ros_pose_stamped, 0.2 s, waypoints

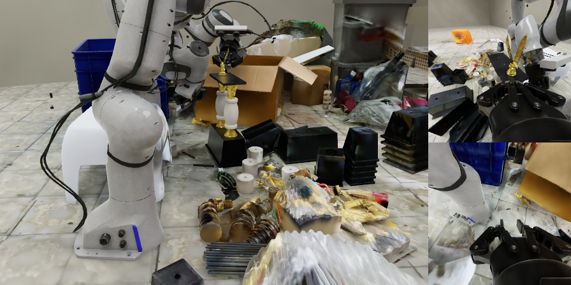R 169 275 179, -10 67 -74, 97 24 9, 44. L 321 244 326, -22 -89 -41, -97 24 0, 0. Camera 113 -1140 575, 11 92 -37, 99 -12 0
right_pose: {position: {x: 0.1685, y: 0.2745, z: 0.1792}, orientation: {x: -0.563, y: -0.744, z: -0.253, w: 0.257}}
right_gripper: {position: 0.0437}
left_pose: {position: {x: 0.3214, y: 0.2439, z: 0.3258}, orientation: {x: 0.515, y: -0.661, z: 0.337, w: 0.429}}
left_gripper: {position: 0.0004}

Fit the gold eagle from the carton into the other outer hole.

right_pose: {position: {x: 0.1850, y: 0.3084, z: 0.1439}, orientation: {x: -0.552, y: -0.755, z: -0.254, w: 0.247}}
right_gripper: {position: 0.0445}
left_pose: {position: {x: 0.3265, y: 0.2450, z: 0.2966}, orientation: {x: 0.516, y: -0.670, z: 0.327, w: 0.422}}
left_gripper: {position: 0.0000}
